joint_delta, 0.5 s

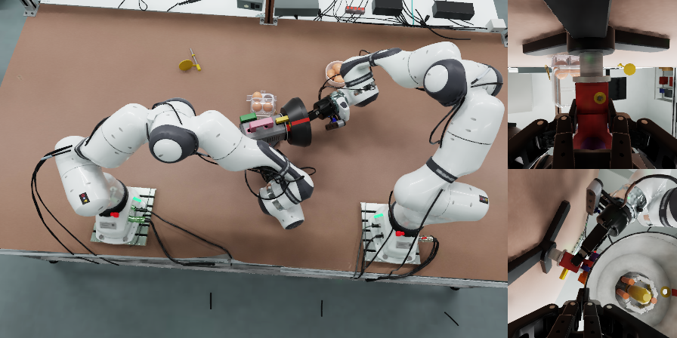R joints -8 42 29 -120 63 102 92, 331 -121 134, -57 82 -3, -36 -21 91, 5. L joints -59 55 -39 -97 86 70 28, 243 -6 96, 90 34 -27, -34 94 2, 37. Camera -302 10 1276, 36 1 -93, 6 -100 1

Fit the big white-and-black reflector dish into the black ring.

R503536485485510463628495 L506522499504498523483463
